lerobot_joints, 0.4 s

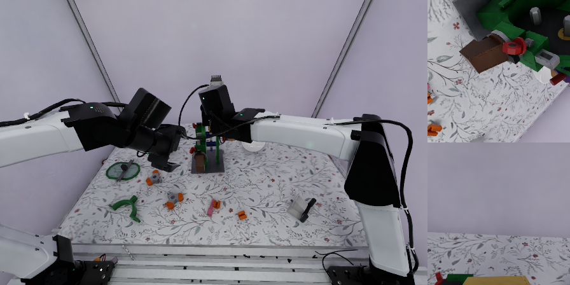R joints 54 123 112 -10 48 16, 451 11 292, 96 9 -28, 9 -100 0, 23. L joints -49 83 75 -42 -7 -112, 279 118 245, 50 -39 -77, 74 -28 62, 82. Camera -74 2 598, 74 3 -67, 2 -100 -2
{"right_j1.pos": 54.5, "right_j2.pos": 123.4, "right_j3.pos": 111.8, "right_j4.pos": -9.8, "right_j5.pos": 47.6, "right_j6.pos": 15.7, "right_grip.pos": 25, "left_j1.pos": -49.1, "left_j2.pos": 83.1, "left_j3.pos": 75.0, "left_j4.pos": -42.0, "left_j5.pos": -7.4, "left_j6.pos": -111.5, "left_grip.pos": 87}

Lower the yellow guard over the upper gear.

{"right_j1.pos": 55.1, "right_j2.pos": 124.5, "right_j3.pos": 109.6, "right_j4.pos": -6.1, "right_j5.pos": 50.1, "right_j6.pos": 16.4, "right_grip.pos": 0, "left_j1.pos": -49.1, "left_j2.pos": 83.1, "left_j3.pos": 75.0, "left_j4.pos": -42.0, "left_j5.pos": -7.4, "left_j6.pos": -111.5, "left_grip.pos": 87}
